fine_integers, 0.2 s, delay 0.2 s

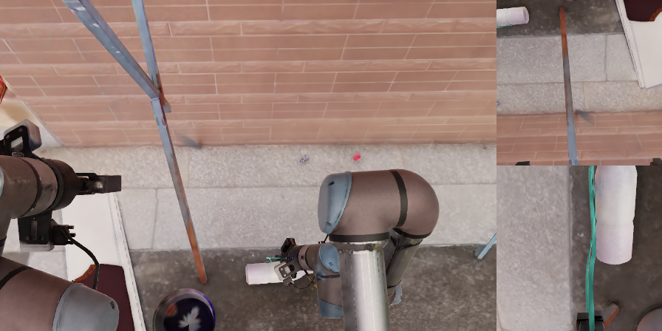R 419 -32 374, 22 42 -88, -97 -2 -25, 5. L 376 361 1038, 48 -1 -88, 1 100 -1, 88. Camera 82 73 1631, 49 0 -87, 1 -100 0
41869,-3153,37449,-19505,18014,1778,473,37597,36129,103760,104,26427,-145,8758

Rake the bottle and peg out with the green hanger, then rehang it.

41566,-3118,37451,-19521,18019,1820,0,37597,36130,103762,104,26426,-145,8760
